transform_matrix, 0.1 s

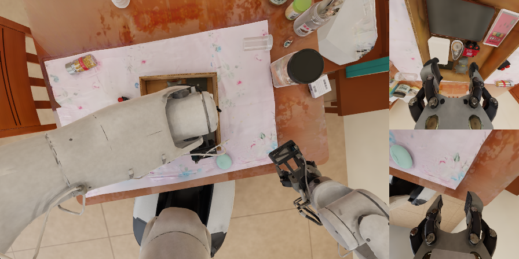R 316 -270 114, 12 12 -98, 71 -71 0, 54. L 415 53 116, -2 -1 -100, -42 91 0, 67. Camera 444 44 706, -13 -2 -99, 18 -98 0
right matrix: 0.695 0.708 0.124 0.316 0.698 -0.706 0.123 -0.270 0.175 0.001 -0.985 0.114; gripper: 0.054
left matrix: -0.909 -0.416 -0.025 0.415 -0.416 0.909 -0.011 0.053 0.027 0.000 -1.000 0.116; gripper: 0.067

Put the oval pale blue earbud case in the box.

right matrix: 0.696 0.708 0.124 0.316 0.697 -0.707 0.123 -0.270 0.174 0.001 -0.985 0.114; gripper: 0.053
left matrix: -0.898 -0.438 -0.032 0.395 -0.437 0.899 -0.020 0.034 0.037 -0.004 -0.999 0.113
